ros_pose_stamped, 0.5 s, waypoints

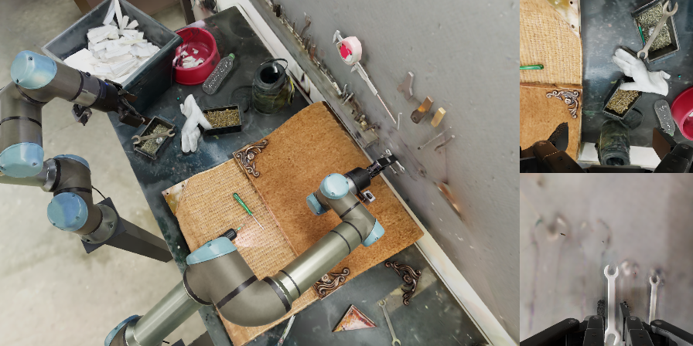R 993 -143 236, 100 -6 0, 0 -3 -100, 17. L 376 360 422, 48 -2 -88, -1 100 -3, 88. Camera 392 -245 1210, 19 30 -93, 84 -55 0
right_pose: {position: {x: 0.9931, y: -0.1425, z: 0.2357}, orientation: {x: -0.493, y: 0.507, z: -0.522, w: 0.478}}
right_gripper: {position: 0.0174}
left_pose: {position: {x: 0.3761, y: 0.3601, z: 0.4220}, orientation: {x: -0.006, y: 0.969, z: -0.011, w: 0.245}}
left_gripper: {position: 0.0876}

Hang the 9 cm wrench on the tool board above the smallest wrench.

right_pose: {position: {x: 0.9921, y: -0.1435, z: 0.2352}, orientation: {x: -0.493, y: 0.507, z: -0.521, w: 0.478}}
right_gripper: {position: 0.0002}
